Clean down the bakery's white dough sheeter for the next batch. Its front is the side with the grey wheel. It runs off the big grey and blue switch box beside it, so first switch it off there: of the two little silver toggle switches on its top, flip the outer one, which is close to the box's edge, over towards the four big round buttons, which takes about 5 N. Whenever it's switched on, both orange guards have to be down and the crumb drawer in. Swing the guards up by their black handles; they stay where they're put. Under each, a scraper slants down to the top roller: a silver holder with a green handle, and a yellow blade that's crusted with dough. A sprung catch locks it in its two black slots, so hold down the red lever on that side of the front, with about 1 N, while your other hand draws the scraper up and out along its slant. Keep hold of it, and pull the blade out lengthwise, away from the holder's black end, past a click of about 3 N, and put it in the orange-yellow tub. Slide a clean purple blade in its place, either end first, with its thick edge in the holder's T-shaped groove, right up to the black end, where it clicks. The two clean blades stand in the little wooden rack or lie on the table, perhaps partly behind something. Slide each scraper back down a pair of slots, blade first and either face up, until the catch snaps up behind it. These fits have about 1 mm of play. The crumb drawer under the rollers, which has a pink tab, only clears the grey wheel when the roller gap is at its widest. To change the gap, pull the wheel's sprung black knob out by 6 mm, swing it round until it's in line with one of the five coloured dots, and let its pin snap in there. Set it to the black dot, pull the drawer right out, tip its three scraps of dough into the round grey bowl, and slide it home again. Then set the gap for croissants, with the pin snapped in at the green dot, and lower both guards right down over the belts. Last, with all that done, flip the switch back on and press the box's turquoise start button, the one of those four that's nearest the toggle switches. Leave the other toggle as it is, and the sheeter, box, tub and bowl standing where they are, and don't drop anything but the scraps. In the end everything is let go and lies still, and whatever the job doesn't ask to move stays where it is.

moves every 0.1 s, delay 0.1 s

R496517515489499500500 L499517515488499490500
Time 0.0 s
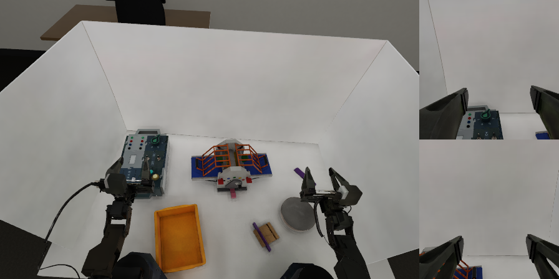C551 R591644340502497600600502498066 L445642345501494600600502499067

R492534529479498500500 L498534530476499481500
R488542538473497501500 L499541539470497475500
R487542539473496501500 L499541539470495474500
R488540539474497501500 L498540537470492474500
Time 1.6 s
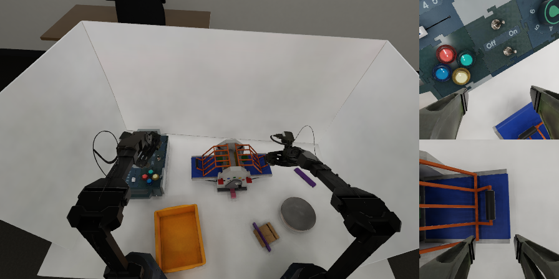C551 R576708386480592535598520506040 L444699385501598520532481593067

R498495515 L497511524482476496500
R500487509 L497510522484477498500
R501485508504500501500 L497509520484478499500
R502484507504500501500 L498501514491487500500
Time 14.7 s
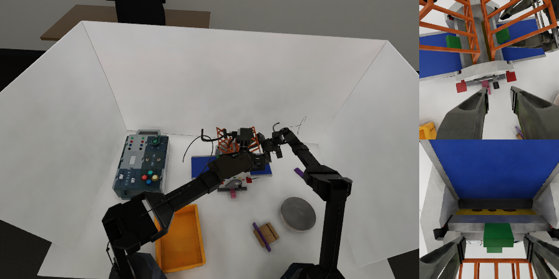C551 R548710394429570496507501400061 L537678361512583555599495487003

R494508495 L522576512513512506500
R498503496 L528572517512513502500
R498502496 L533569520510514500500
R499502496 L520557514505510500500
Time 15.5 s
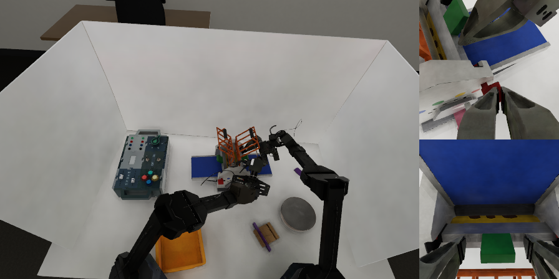C551 R546712393429570495507500400061 L552713366523572565594499467000

L493513502
L493510502
L492508501
L492508501
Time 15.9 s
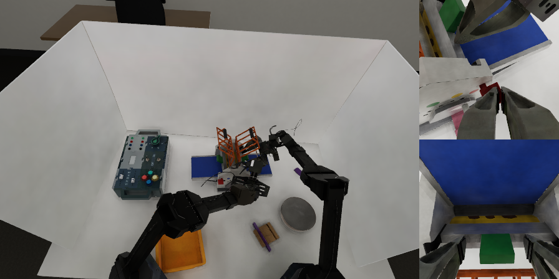C551 R546712393429570495507500400061 L553715366524572565594499467000

L492507501
L492506501
L494505500
L494504501
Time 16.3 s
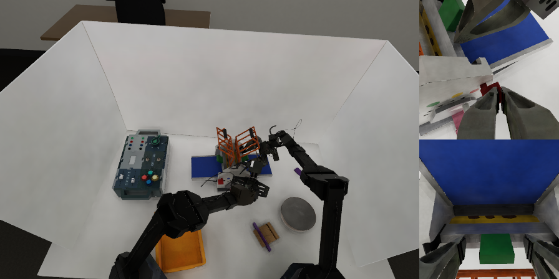C551 R546712393429570495507500400061 L552715366524572566594500466000

L495504501
L496503501
L496503501
L496503501
L496503501
L497503501
L497503501
L496503502
L497503501
L497503501
L497503501
L497503501
L496503502
L497503501
R501500500500500500460 L497503501
R501500500500500500460 L497503501
R501500501500500500460 L497503501
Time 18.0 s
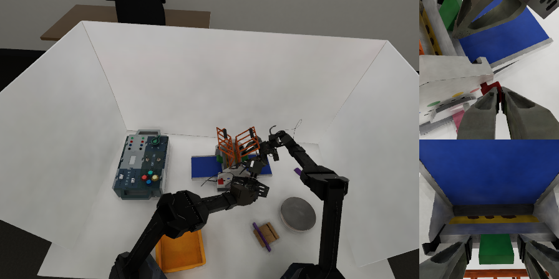C551 R546712392429570495507500400031 L552716366524572565594500466000

R501500500500500500469 L497503501
R500499501500501500469 L497503501
R500499501500501500469 L496503502
R504497501 L496503502
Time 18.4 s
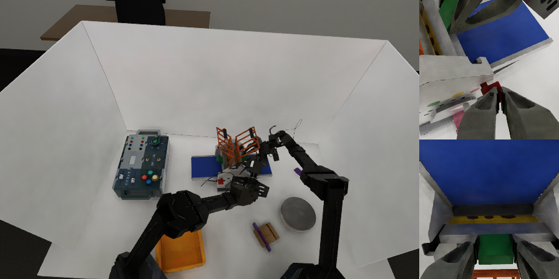C551 R546712392429570495507500400032 L552716366524572565594500466000

R508494502 L497503501
R514490503 L497503501
R517486504500502500490 L496503502
R527476505 L497486500500500501500
R535468505 L496469499
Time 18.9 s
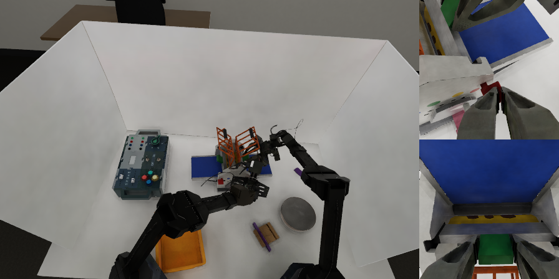C551 R548710392428569494507499400032 L552715366523572565594500466000

R540462506 L491459492503502501500
R542462506 L489451488506505499500
R534460485487500506490 L487450482509508499500
R525457462474498511490 L486453477510510500500
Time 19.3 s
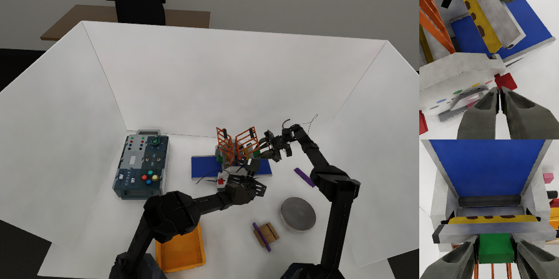C551 R561700391427568490507493401032 L544705362522572566593504465000

R517460447466496514490 L488455473511512501500
R513463445465495515490 L489458471512513501500
R506472442462494514490 L492459469514516502528
R501478443461493513490 L495460466516519503528
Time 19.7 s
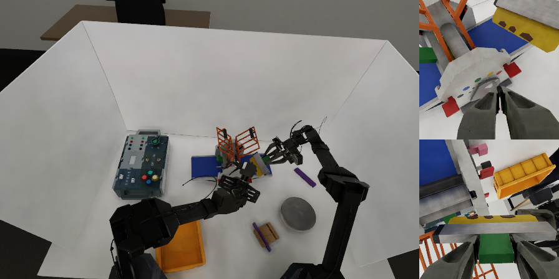C551 R564689371418542461518454413032 L537694353529564571588512454008

R491487445461492510490 L499463462519521505520
R484495447460491509490 L502466460520523505500
R479505451459491507490 L509471460522525507500
R477514454458491506490 L514476463524526508500
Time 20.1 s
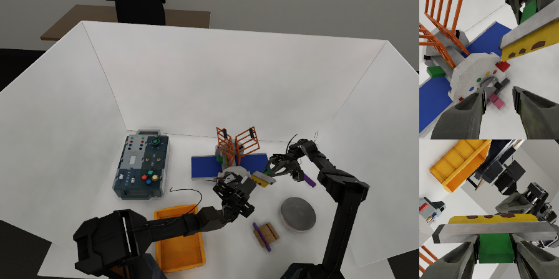C551 R560686354419512443531426440032 L535685342542553574575526439027

R485513471472494503490 L527485471522524507500
R494507487485497501490 L537492479520521506500
R499503496493499500490 L528495488513513504500
R501503498495500500490 L516496494507507502500
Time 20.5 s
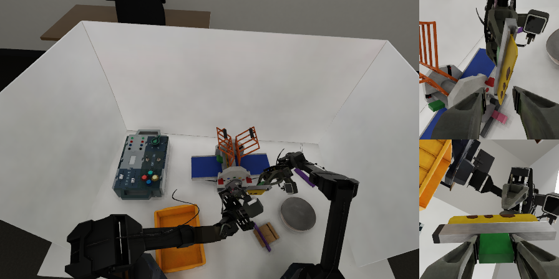C551 R555689345423492437538415463031 L542682333557540572554547430027

R501503498496500500490 L510494497503503499500
R501503498496500500490 L508493498502502498500
R502503499497500500490 L508493499
R501502499 L507495498
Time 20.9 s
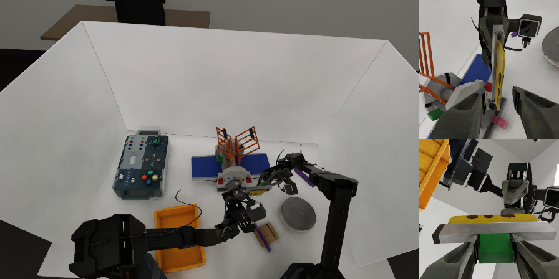C551 R555689345423490437539414466031 L543683332559539571551550430027

L505494500
L505495499
L504497499
L502498499
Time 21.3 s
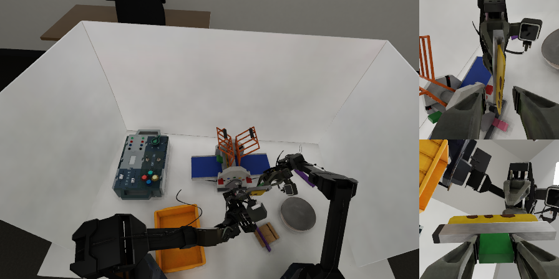C551 R555690345423490437539414467031 L545682332560537571551550430027

hold
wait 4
L505502506
L509505512
L512507515501500500500
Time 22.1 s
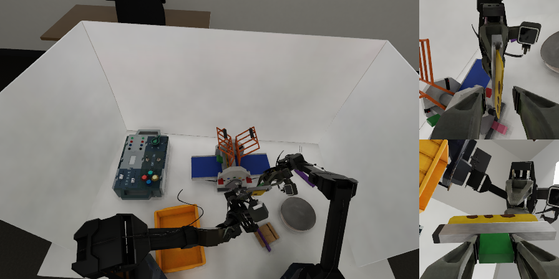C551 R555690345423490437539414467031 L547682332561537570551550430027

L512508517
L507505512
L502502507
L499500505501500500473
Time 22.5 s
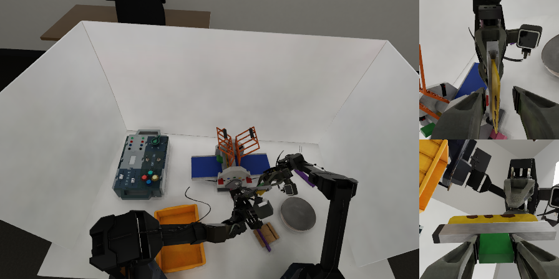C551 R555690345423490437539414467031 L551684335561536570551550430027

L498500505501500500473
L496501505500499500486
R499498500 L498503501
L498502501
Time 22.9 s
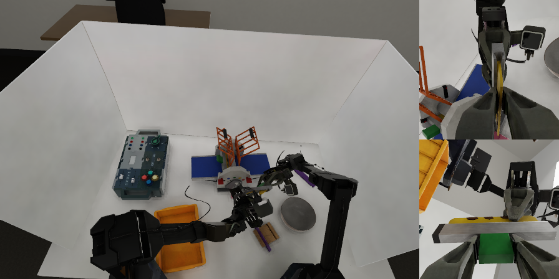C551 R555690345423490437538414467032 L551683337561535571551551431002

L499502500
L502498496500501501499
L505493493
L511479486
L517465482
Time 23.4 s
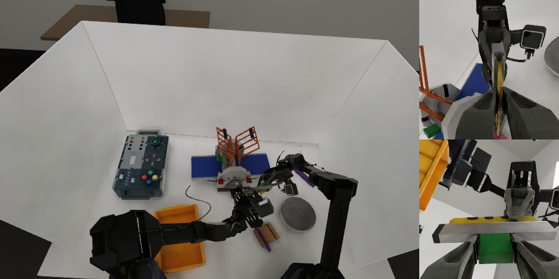C551 R555690345423489437539414467032 L551683336560537571551551431002

L523452476499503498499
R499501501 L527443473500503496499
L526444474500502496499
L525446474499502496499
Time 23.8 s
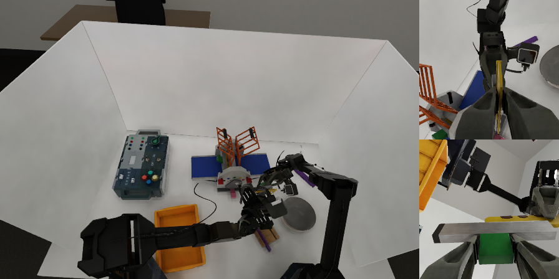C551 R555690345423489437539414467032 L556670331559538571549552431002

L523444478499501496499
L521442481500501496499
L492477488493495500499
L461510496486488504499
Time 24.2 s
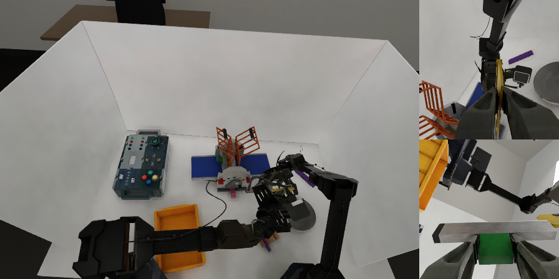C551 R555690345423490437538414467032 L562655324559540570550550430002

R518494522509506499490 L443533499481484507499
R537488544518512498490 L437543500480484509499
R545485554524513498490 L435545501480483510499
R544484553525512497490 L434545500480482511499
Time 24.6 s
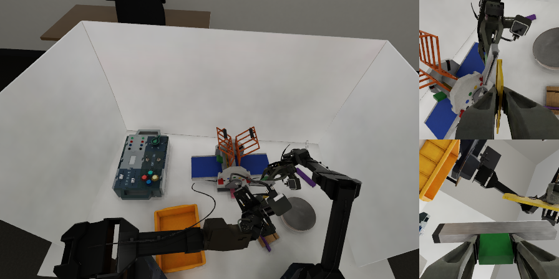C551 R561687353419499442534418454032 L545667324542559569558541430002

R526490533516507498490 L434544498480482511499
R510498514507502499490 L434544496480482511499
R502502505 L432543494479480511499
R501502503 L431544492479479511499
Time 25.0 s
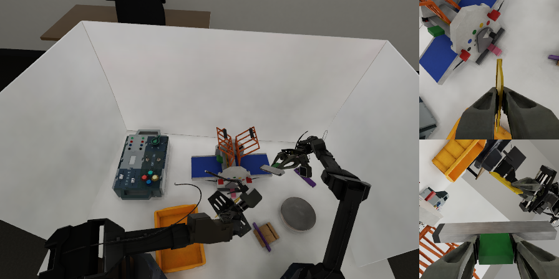C551 R570684363414511450527427438032 L519684323514582556570532436002

R501503502 L431543490479478511499
R501502501 L432542488478477511499
L433541486477475511499
L433541484476473511499
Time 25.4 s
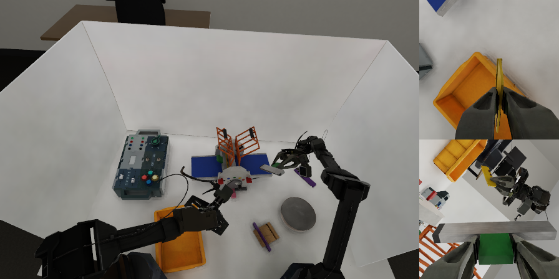C551 R571684364414511450527427437032 L495698320489594533583527451002

L440542478475473511499
L447542474475475511499
L466541479482484508499
L480541486489491505499
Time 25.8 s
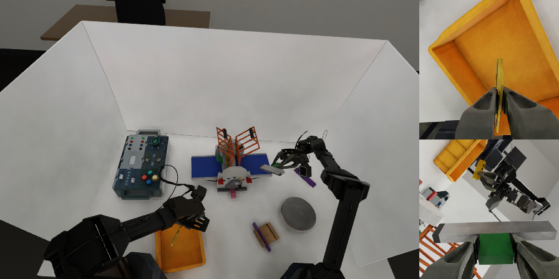C551 R571684364414511450527427437032 L477712314471596501591528470002

L491542493496497502499
L495542496
L496542498
L495542498
